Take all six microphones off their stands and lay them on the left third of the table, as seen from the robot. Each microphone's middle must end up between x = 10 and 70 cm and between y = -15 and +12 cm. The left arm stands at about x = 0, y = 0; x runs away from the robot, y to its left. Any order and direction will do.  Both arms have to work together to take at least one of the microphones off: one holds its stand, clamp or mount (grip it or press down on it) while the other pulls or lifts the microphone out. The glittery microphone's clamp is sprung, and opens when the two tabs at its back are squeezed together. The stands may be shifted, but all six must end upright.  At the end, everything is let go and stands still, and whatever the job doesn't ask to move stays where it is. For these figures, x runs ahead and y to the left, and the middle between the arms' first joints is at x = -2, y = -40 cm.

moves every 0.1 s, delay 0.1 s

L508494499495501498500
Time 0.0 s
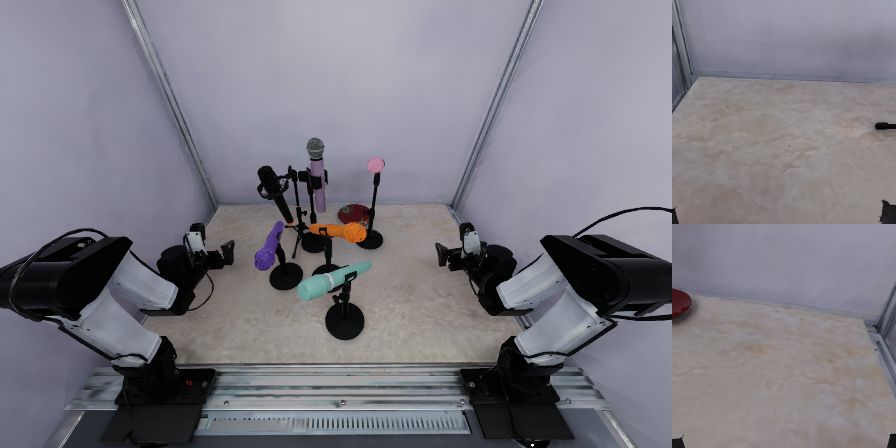C540 R592635386491517598599488511096 L400635388503519598600493498095

L515489498491502496500
L524477495485503493500
L530468495481503491500
L531473489474503490500
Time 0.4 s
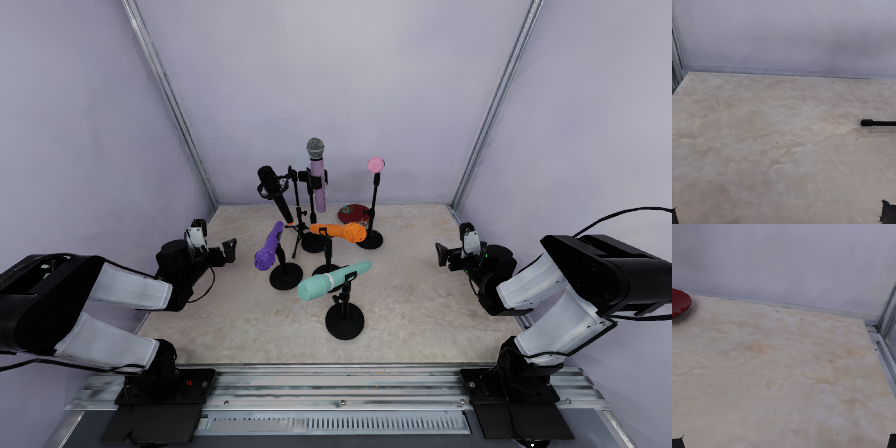C540 R592635386491517598599488511096 L406626387508524597599489495095

L530486481467502490500
L528497473462502491500
L527497468461501492500
L526491463462501492500
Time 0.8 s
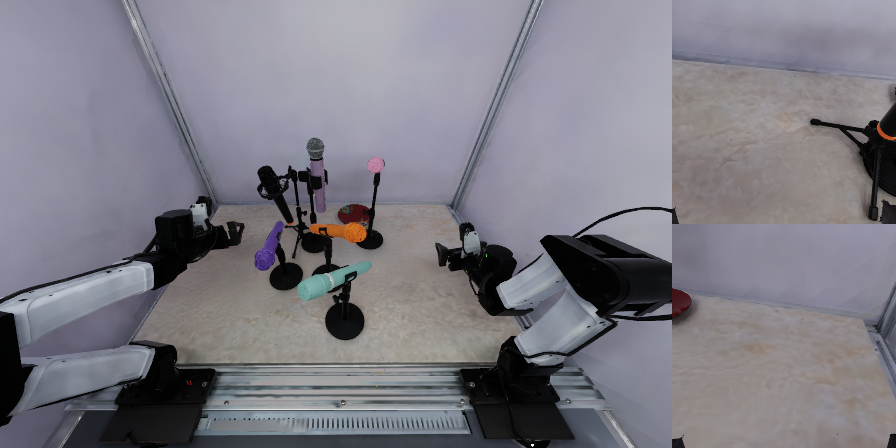C540 R592635386491517598599488511096 L417616384517545588597478493095

L526484460464501493500
L526482458465501493500
L528484456465501494500
L527489456465500495500
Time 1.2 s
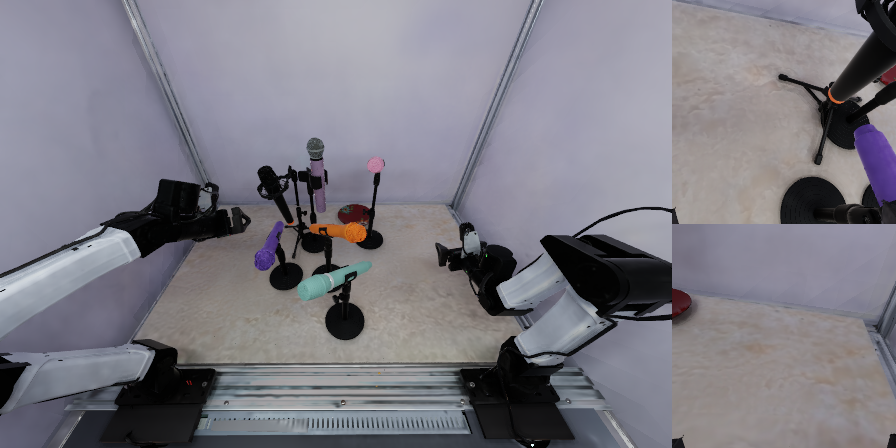C540 R592635386491517598599488511095 L427605376523566572595470497095

L528491455467500495500
L520495462473500496500
L520496463475500496500
L519495466477500496500
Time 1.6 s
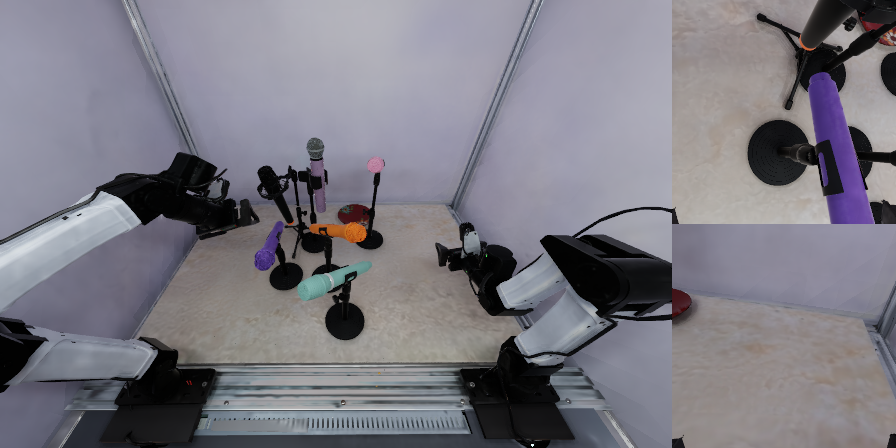C540 R592635386491517598599488511095 L435602367526581553594467503095

L522492469479501496500
L519492474483501496500
L515496477485500497500
L513498480487500498500
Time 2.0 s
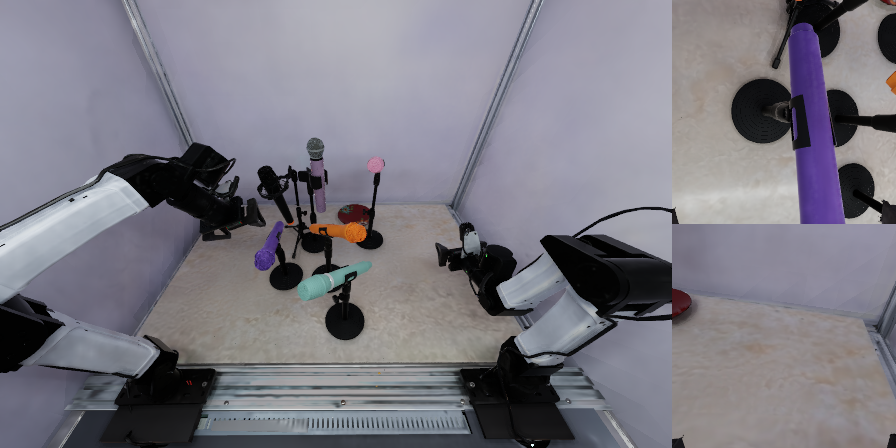C540 R592635386491517598599488511095 L441600362528587540594466507095

L513497483489500498500
L512496485490500497500
L511496487492500497500
L510495488492500497500
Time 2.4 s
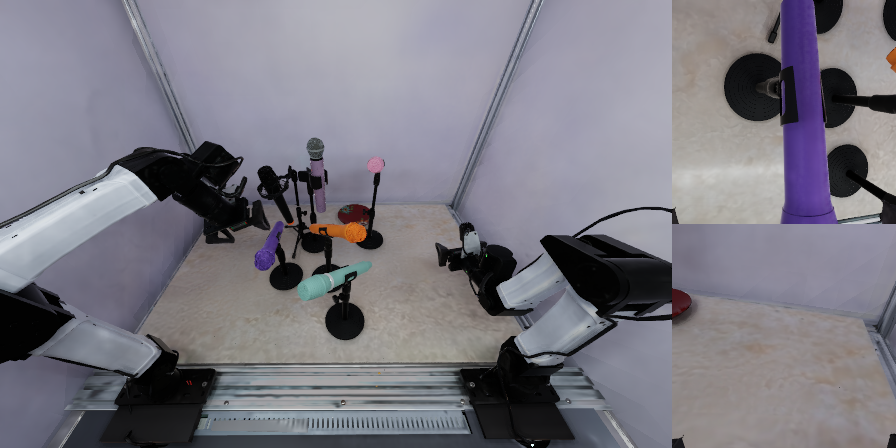C540 R592635386491517598599488511095 L444600359528590532594467510095

L511495488493501497500
L511495489493501497500
L509495490494500498500
L506495491495500498500
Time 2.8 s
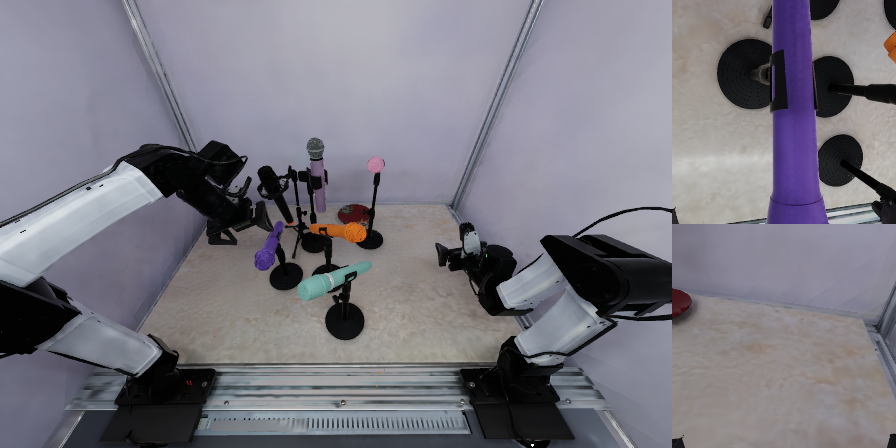C540 R592635386491517598599488511095 L446600357529592528594467511095

L504495493497500498500
L502495494497500498500
L502495494
L503495494
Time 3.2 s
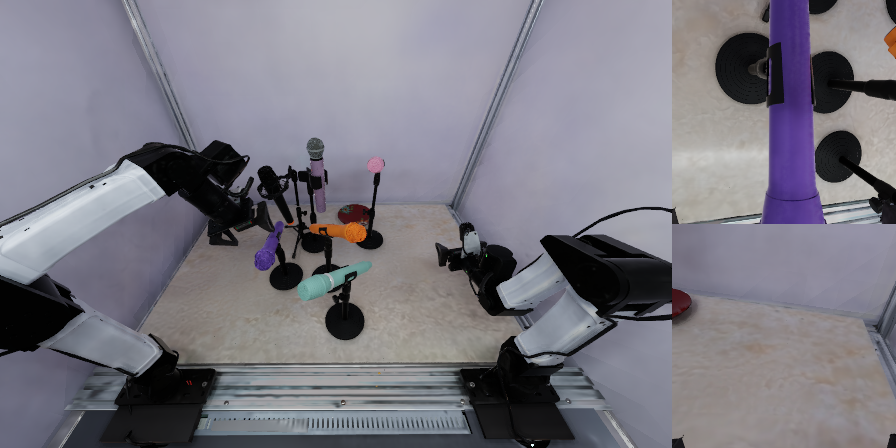C540 R592635386491517598599488511095 L447600356529592526594467512095

L503496496
L502498497
L501499498
hold
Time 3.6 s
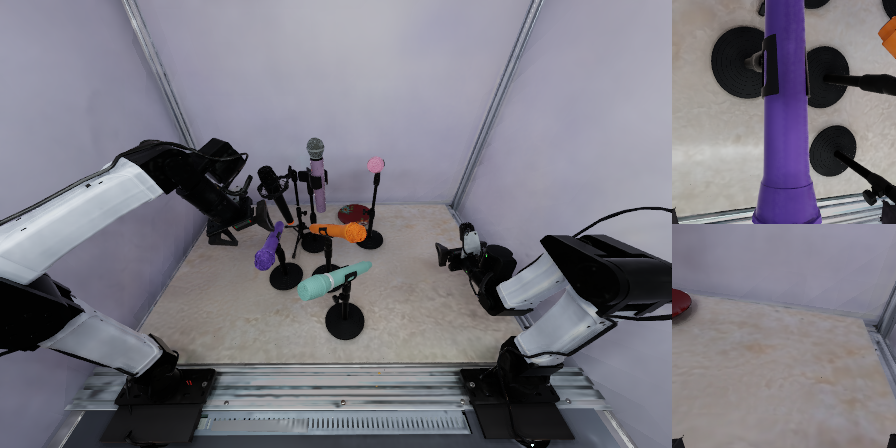C540 R592635386491517598599488511095 L447599355531592525593465513095

hold
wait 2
L504508503
L507515504
L510521506
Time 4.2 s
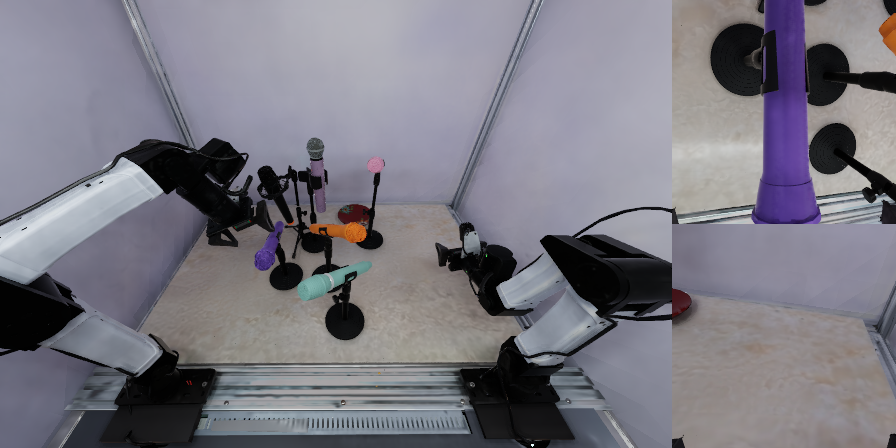C540 R592635386491517598599488511095 L448599355531592525593465512095

L510527508501500500500
L509527510
L509526512
L507518510
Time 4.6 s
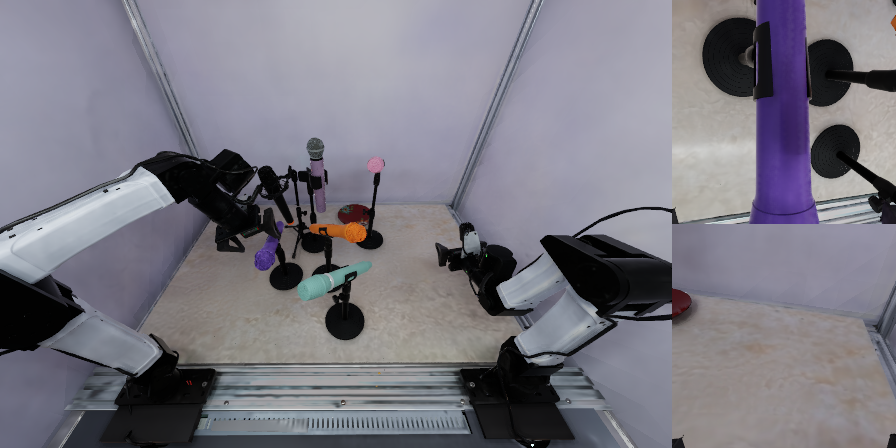C540 R592635386491517598599488511095 L451606356531592523593466512095

L506516510
L505516509
L504519508
L503517507
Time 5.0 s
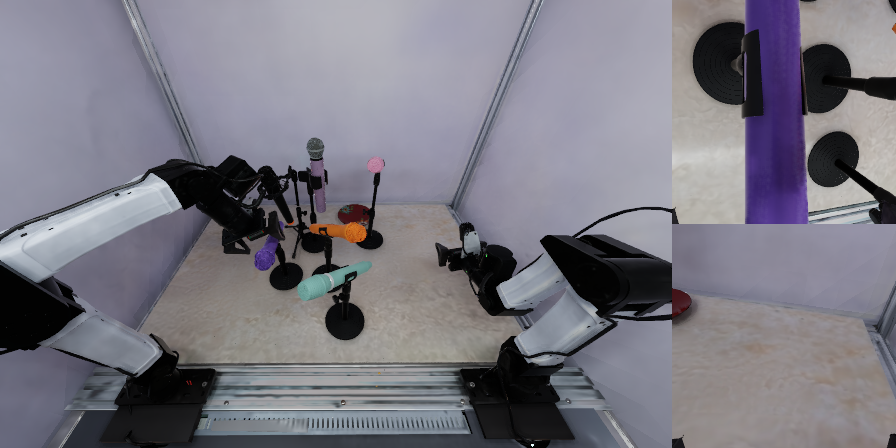C540 R592635386491517598599488511095 L452609357532592524593464512095

L502515506
L502514506
L501515506
L501517506
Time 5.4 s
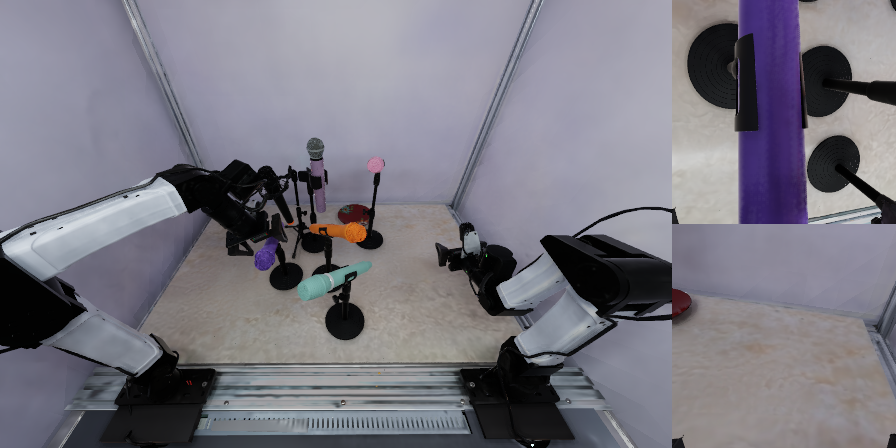C540 R592635386491517598599488511095 L454612358533591524593464511095

L501517506
L501514505
L500511504
L499508503
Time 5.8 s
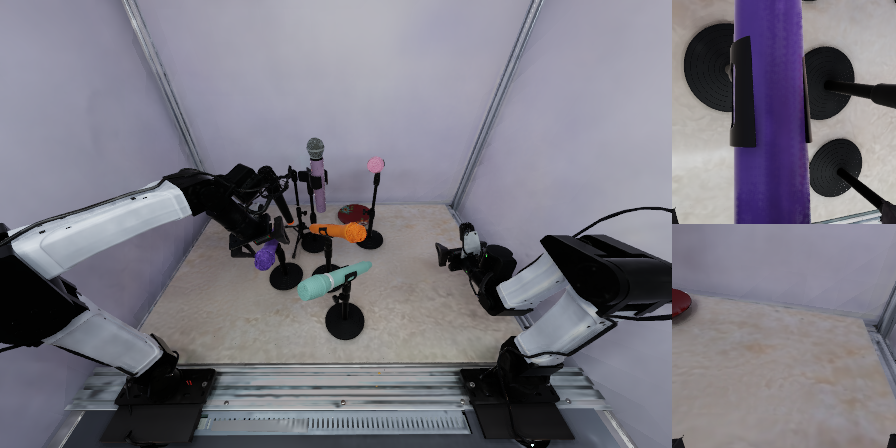C540 R592635386491517598599488511095 L455614359533591524593464511095

L498508503
L497509502
L497507502
L498504502
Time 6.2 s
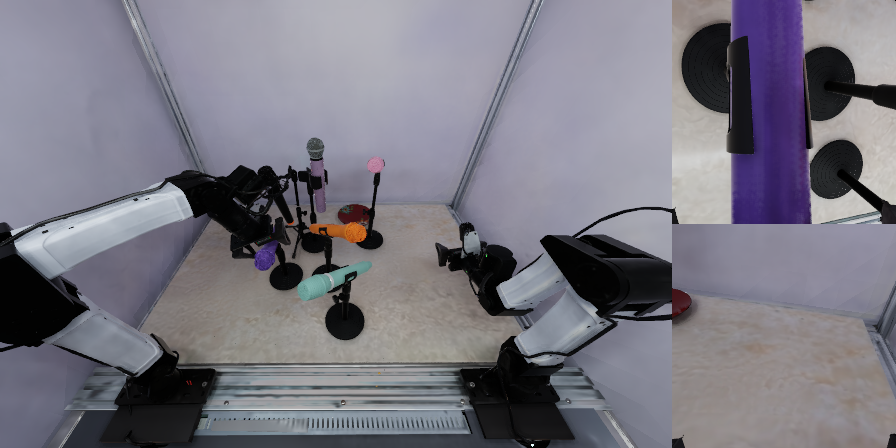C540 R592635386491517598599488511095 L454616359532592524593464512095

L499501502
hold
hold
hold
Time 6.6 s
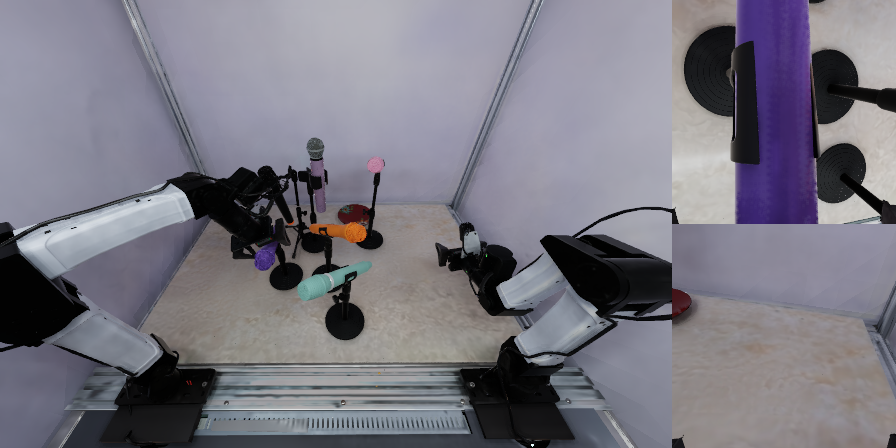C540 R592635386491517598599488511095 L454616360532591525593465512095

hold
hold
L499499499499500500460
L499499499499500500460
L500499499499500500460
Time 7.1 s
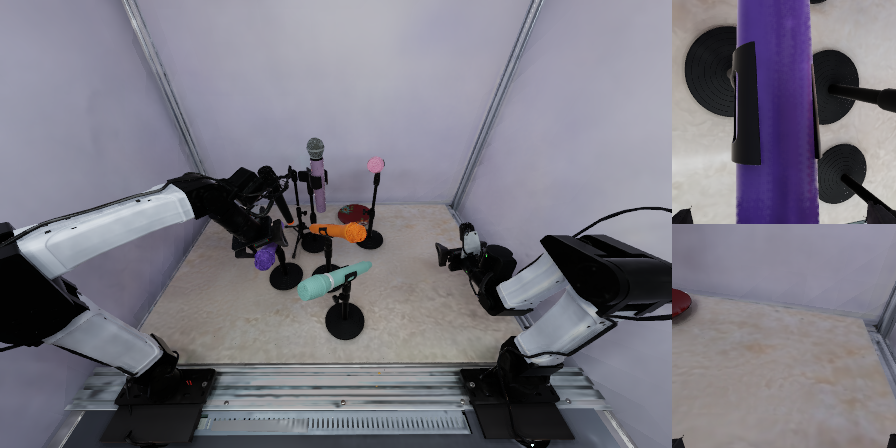C540 R592635386491517598599488511095 L454616360532591525593465512056

L499499500499500500460
L499499500500500500460
L499499500500500500465
L500499499500500500465
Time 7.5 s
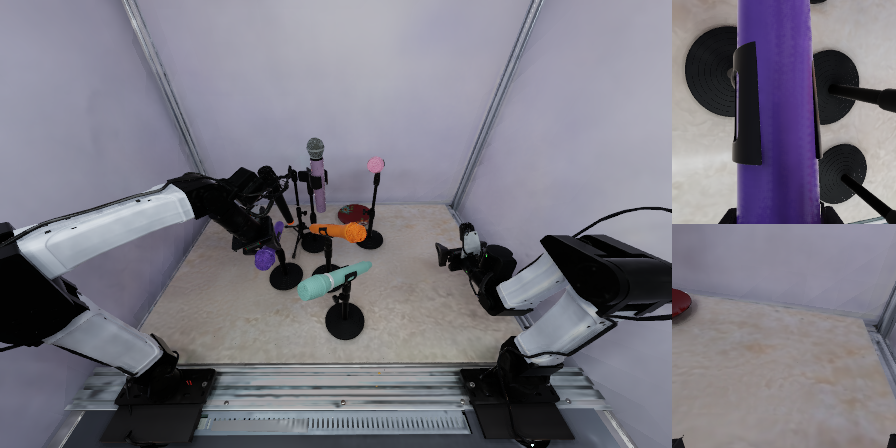C540 R592635386491517598599488511095 L454616360532591525593465512036

L499499500500500500465
L499497494
L499495488
L500491478
L500488468
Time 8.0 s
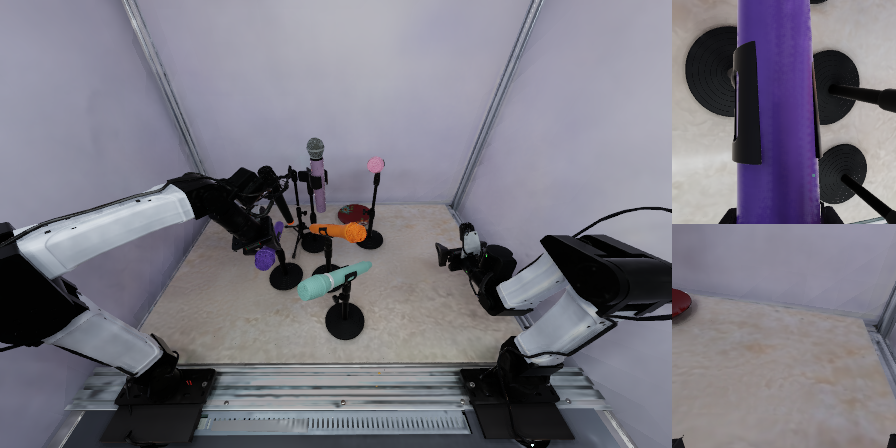C540 R592635386491517598599488511095 L454616359531592525593465512036

L500485458
L499484455
L499487463
L499487464
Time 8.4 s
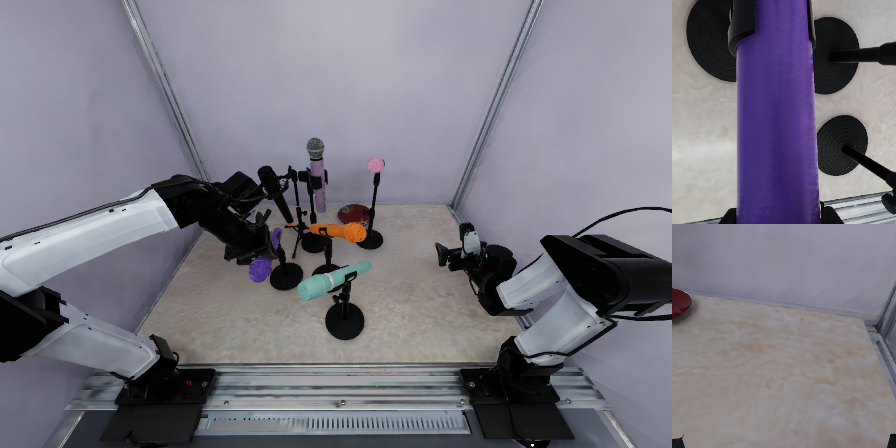C540 R592635386491517598599488511095 L455611345531592523593466511036

L500488463
L500490466
L499489464
L498489467501497499490
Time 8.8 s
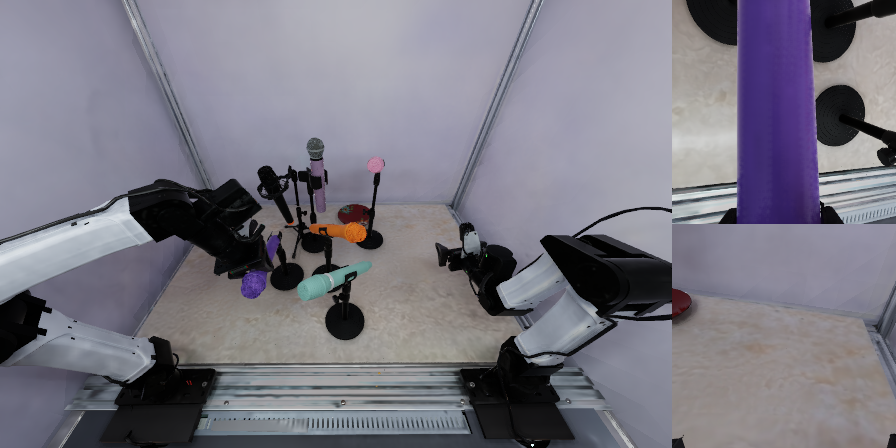C540 R592635386491517598599488511095 L456608334532592523593465509036

L498491468501497500490
L496493479501496500490
L495492485501495500490
L496491488502495499490
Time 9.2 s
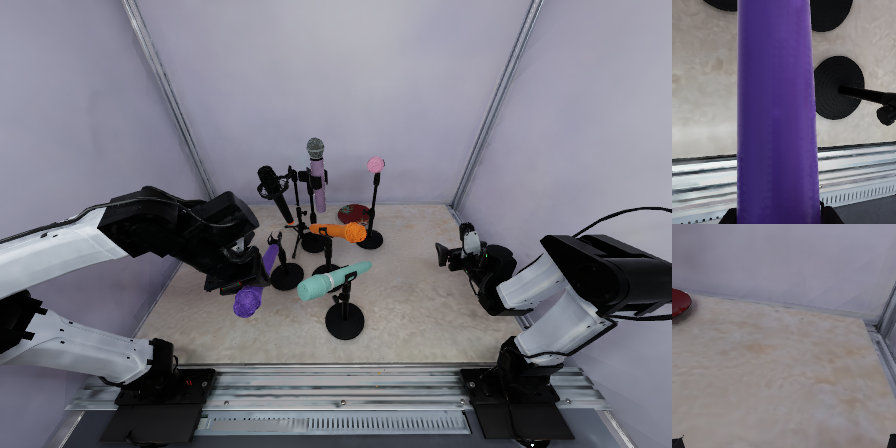C540 R592635386491517598599488511095 L456607324531592522594466509036

L497490488502496499490
L499488488502498497490
L499487492502497497490
L499487494503497497490
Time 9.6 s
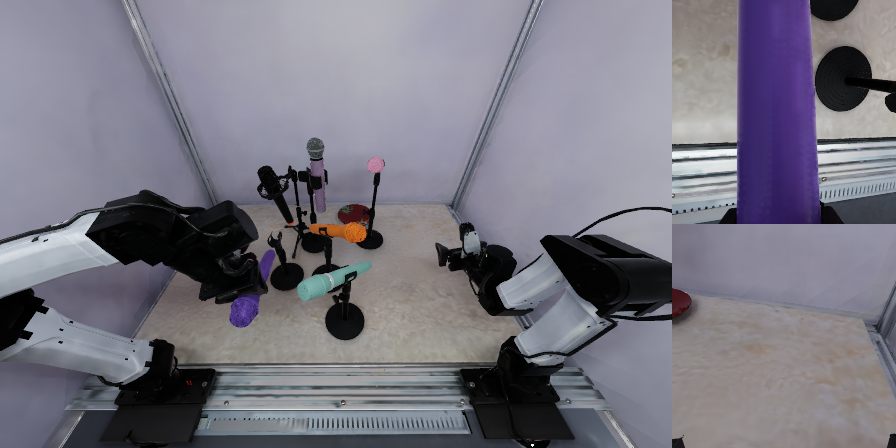C540 R592635386491517598599488511095 L456606320529593522594468510036

L499487494503498497490
L499488494503498497490
L499488494503498497490
L499489497503498497490
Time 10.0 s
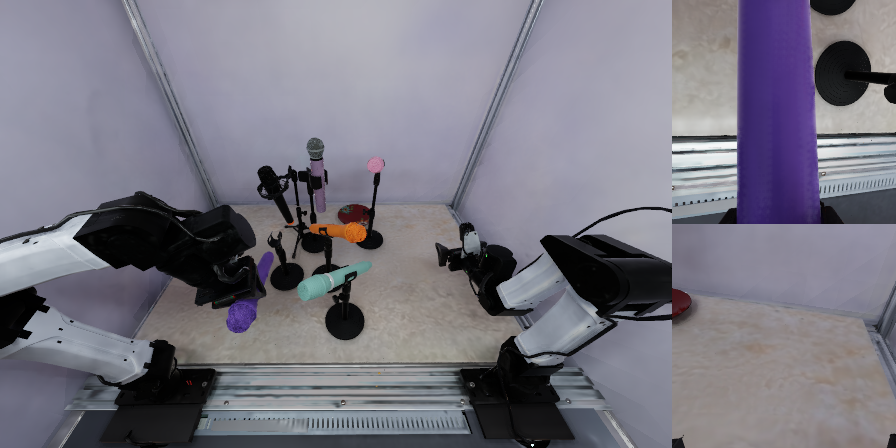C540 R592635386491517598599488511095 L456605317529593523594468511036

L499489500503498497490
L499490503502498497490
L499490503503498497490
L500491503503499497490
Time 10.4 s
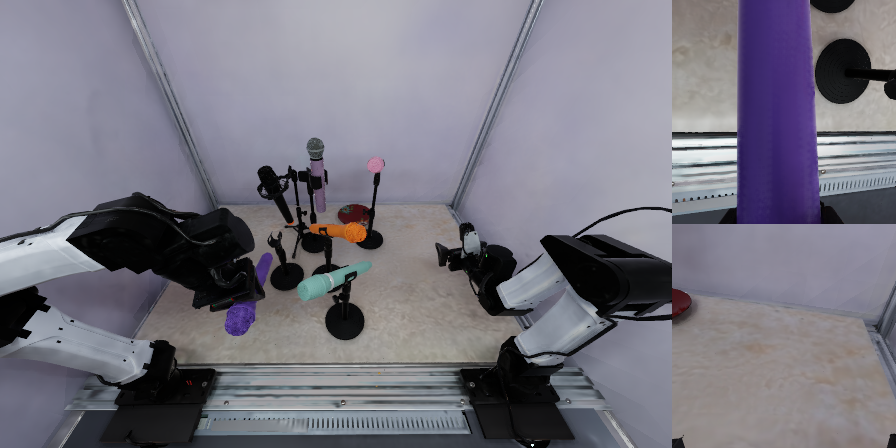C540 R592635386491517598599488511095 L456605316529593523594468511036

L500491502502499497490
L500492502502499497490
L500494501
L500498501
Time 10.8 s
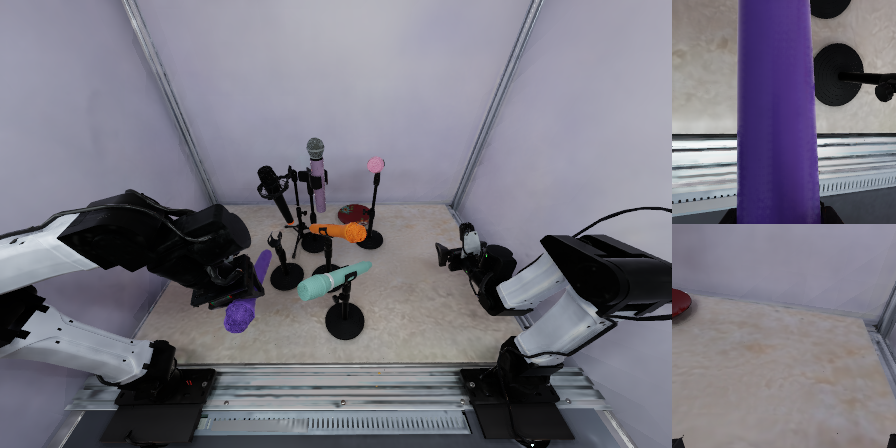C540 R592635386491517598599488511095 L455603317531592525593465512036

hold
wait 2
L490511498497501505490
L479522496494502509490
L478522496494502509490
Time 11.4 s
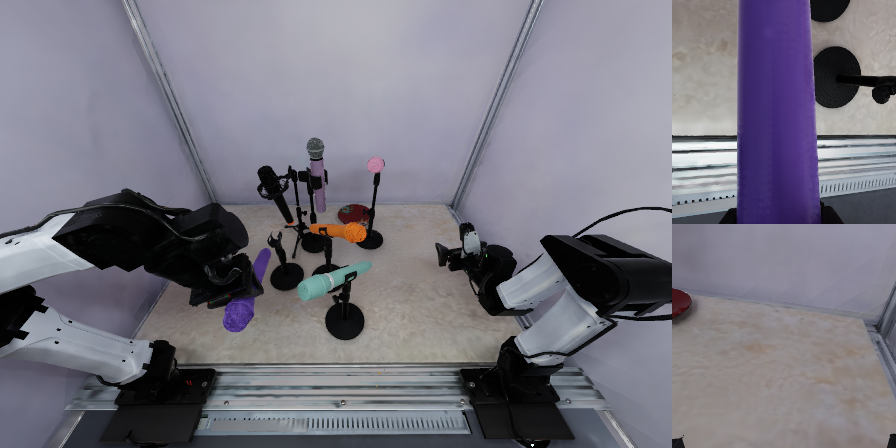C540 R592635386491517598599488511095 L455603317531592525593466512036

L473532501494503512490
L473536506494504512490
L470543511494505514490
L478534507495506511490
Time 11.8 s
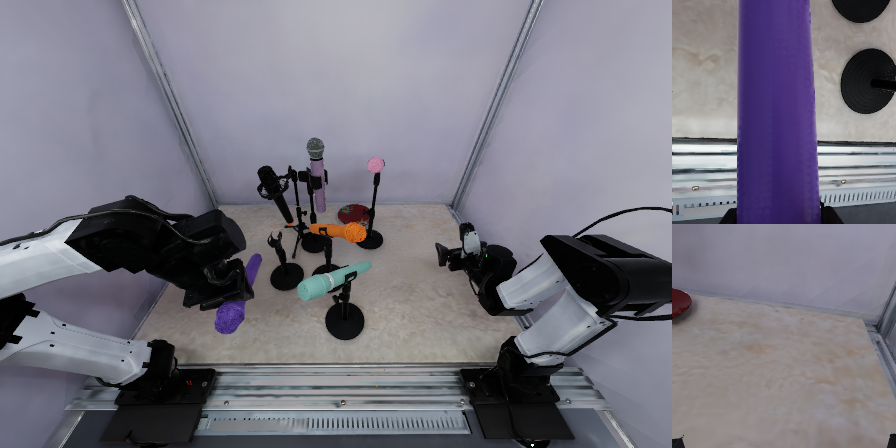C540 R592635386491517598599488511095 L446611320519596522596477515036

L483530512498509508490
L486529518500510506490
L483534526501510506490
L486528522501509505490
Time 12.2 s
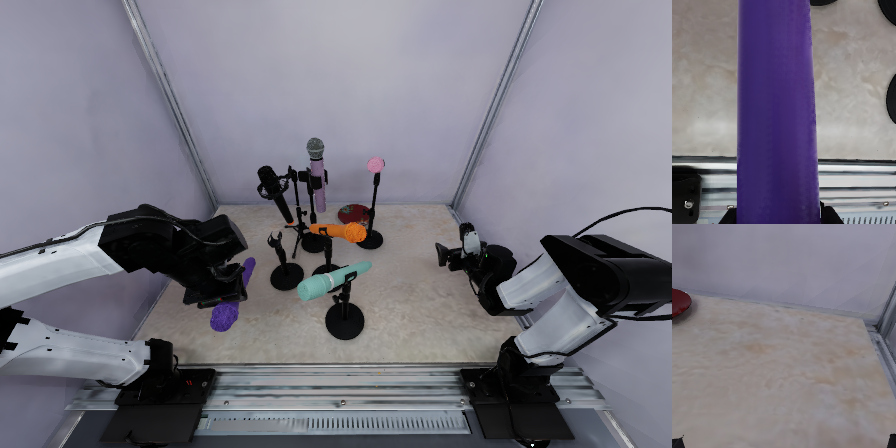C540 R592635386491517598599488511095 L439619325512597522598485512036

L490527523502511504490
L491527526503512503490
L488531532504511503490
L490526526504510503490
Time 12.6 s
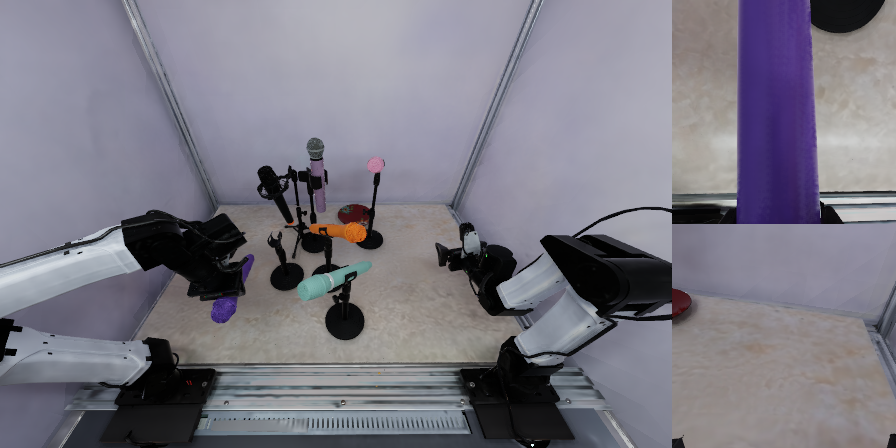C540 R592635386491517598599488511095 L434626334508597524599490507036

L493525527505512502490
L493526529505513502490
L489531535506512503490
L491527529504510503490
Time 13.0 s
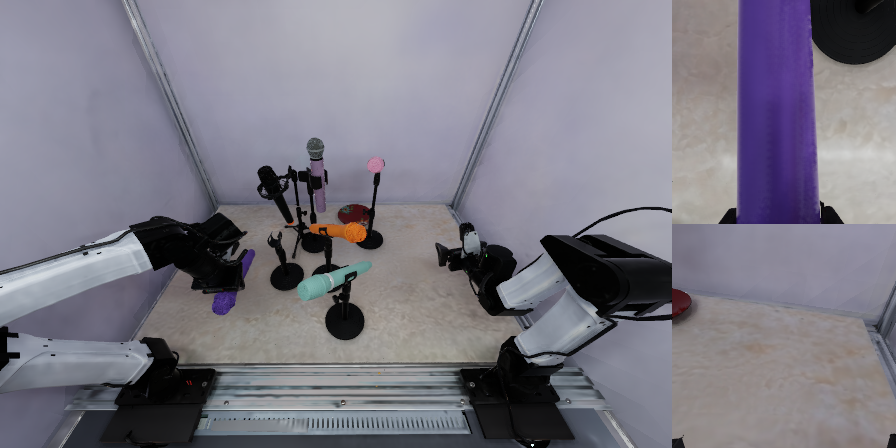C540 R592635386491517598599488511095 L429632343507595529600493500036

L494527530505512502490
L494527532506513502490
L489531536507512502490
L492527529505511501490
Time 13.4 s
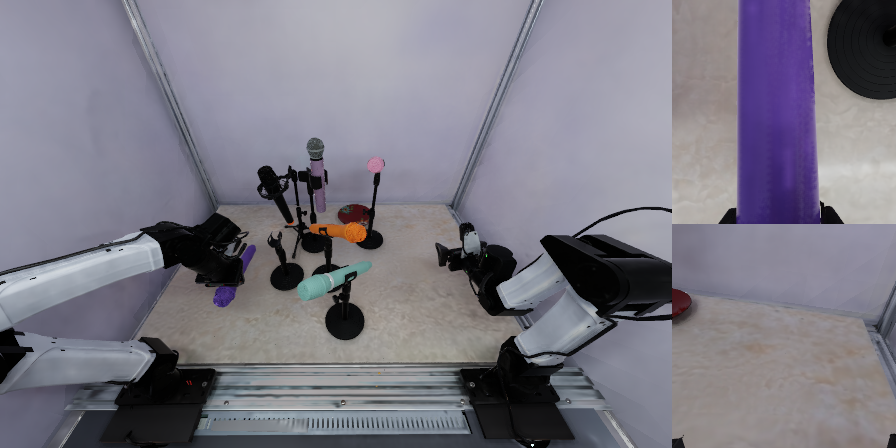C540 R592635386491517598599488511095 L425639352504594534600498494036

L494527530506512501490
L495528531507513500490
L493532532507512500490
L493529527506511500490
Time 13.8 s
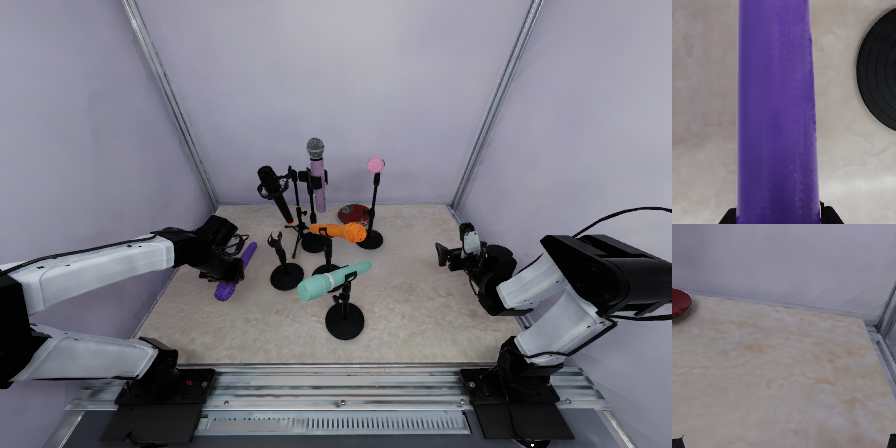C540 R592635386491517598599488511095 L420647360503593538599502487036

L500526519505510499490
L504524512504508498490
L506525506503506497490
L504525502501504497490
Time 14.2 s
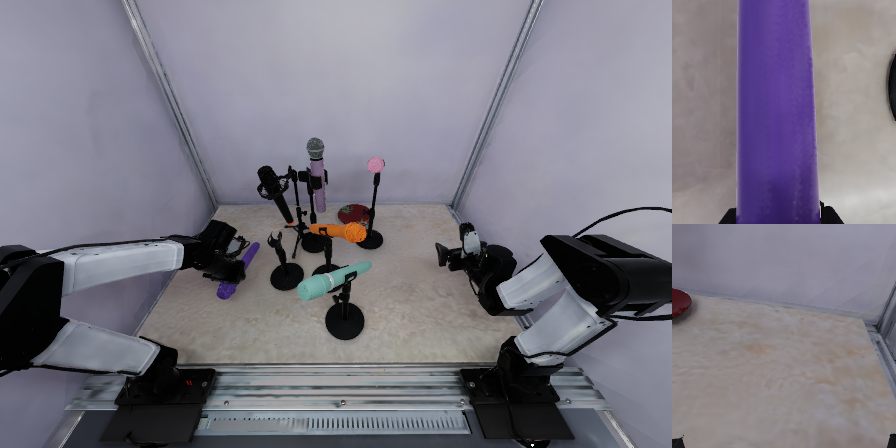C540 R592635386491517598599488511095 L419653365504591541598504481036

L503521502501503497490
L503518502501503497490
L503517501501503497490
L502517499500503497490
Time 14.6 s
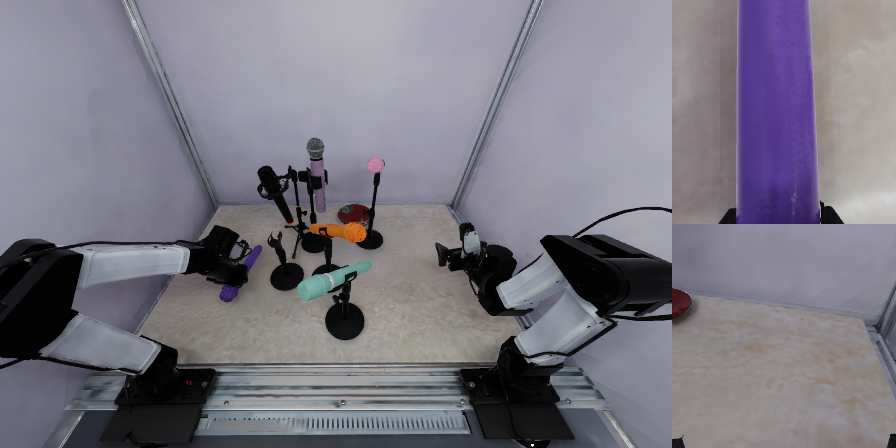C540 R592635386491517598599488511095 L420657366504591542598504480036

L501517498500502497490
L501516498499502497490
L501514497499502497490
L502511497499502497490
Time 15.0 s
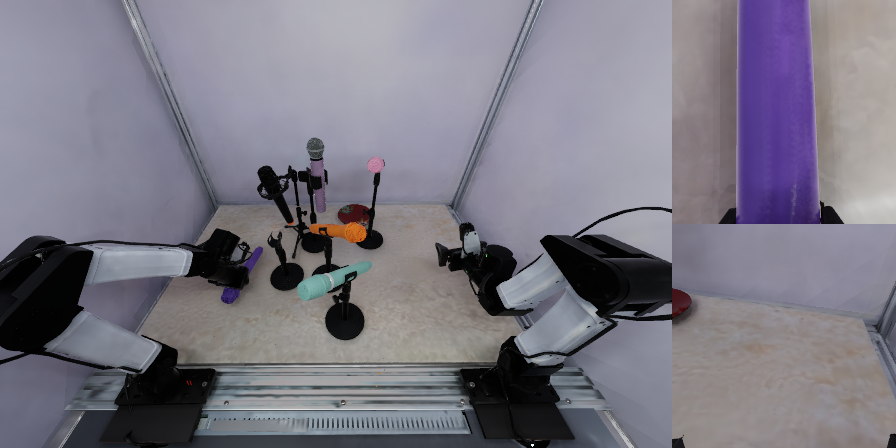C540 R592635386491517598599488511095 L420660366504591542598504480036

L502510496499502497490
L501509496499502497490
L501509495498502497490
L501510494498502497490
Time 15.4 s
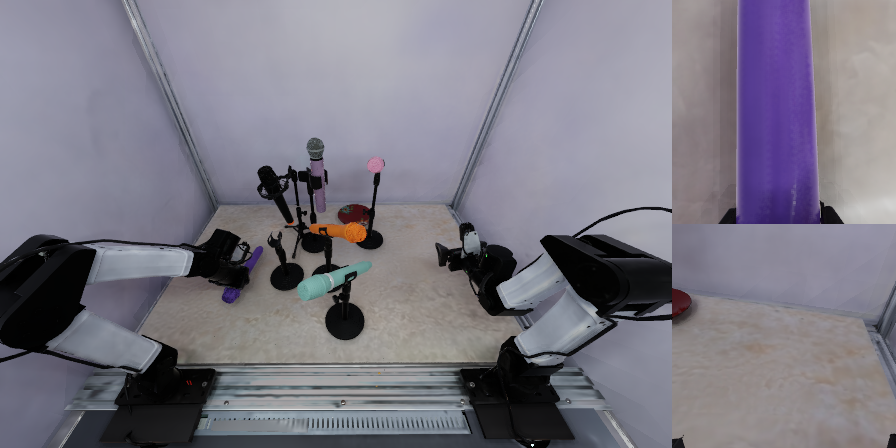C540 R592635386491517598599488511095 L420660367505590543598504480036

L501508495498502498490
L502505497
L502501500
hold
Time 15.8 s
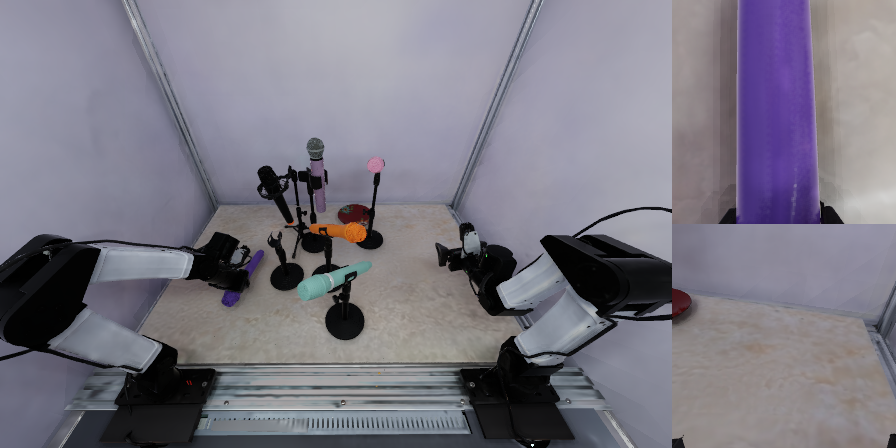C540 R592635386491517598599488511095 L420662365508591541598502478036

hold
hold
hold
L499501499500500500519
L499501499500500500519
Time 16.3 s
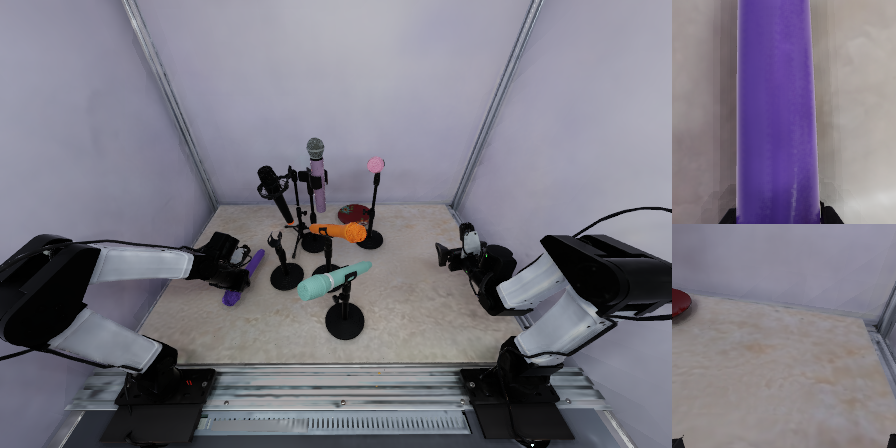C540 R592635386491517598599488511095 L420662365508591541598501478036

L499500500500500500518
hold
hold
hold
